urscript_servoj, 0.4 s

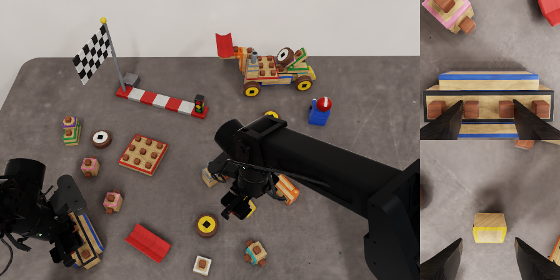R joints 33 114 86 -61 1 -11, 317 -106 44, -1 -1 -100, 70 -72 0, 49. L joints 0 84 48 -44 12 57, 260 267 45, 14 -21 -97, -84 -54 0, 45. Camera 19 -5 714, 58 -3 -81, -4 -100 0
servoj([0.5811, 1.9950, 1.5021, -1.0693, 0.0154, -0.1984]) # right
rq_move(113) # right
servoj([-0.0047, 1.4613, 0.8382, -0.7730, 0.2177, 0.9920]) # left
rq_move(123) # left

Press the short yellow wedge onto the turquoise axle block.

servoj([0.5803, 2.0079, 1.4668, -1.0145, 0.0176, -0.1987]) # right
rq_move(111) # right
servoj([-0.0050, 1.4613, 0.8381, -0.7725, 0.2177, 0.9903]) # left
rq_move(160) # left
